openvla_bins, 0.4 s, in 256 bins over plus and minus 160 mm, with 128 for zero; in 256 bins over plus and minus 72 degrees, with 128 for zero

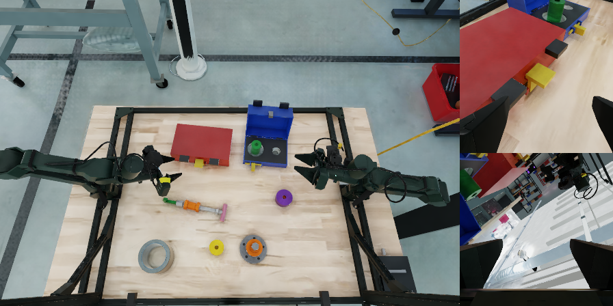R 228 32 902, -96 -25 13, -23 44 -87, 80. L -198 51 969, 79 -12 60, 47 75 -46, 66. Camera 1007, 1 -43 -90

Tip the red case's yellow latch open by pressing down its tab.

128 128 128 128 128 128 255 157 124 143 94 86 105 100
